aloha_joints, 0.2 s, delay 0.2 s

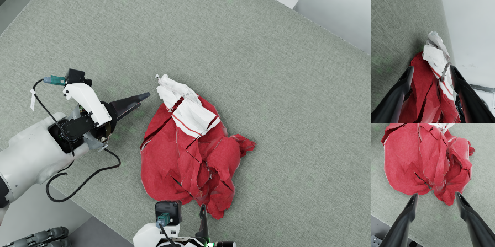R joints -11 -3 60 -13 -18 -27 63, 210 37 96, 71 23 -66, 49 -84 22, 41. L joints -20 39 -34 20 -119 -3 7, 328 204 68, 84 -35 -42, 30 -35 89, 40. Camera 159 12 812, 22 13 -97, 51 -86 0
[-0.344, 0.676, -0.592, 0.349, -2.078, -0.059, 0.119, 0.98, -0.190, -0.058, 1.046, -0.222, -0.316, -0.466, 1.098, 1.00]

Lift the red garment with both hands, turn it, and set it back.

[-0.523, 0.548, -0.640, 0.612, -2.039, -0.063, 0.187, 1.00, -0.253, 0.010, 0.998, 0.000, -0.225, -0.464, 0.946, 1.00]
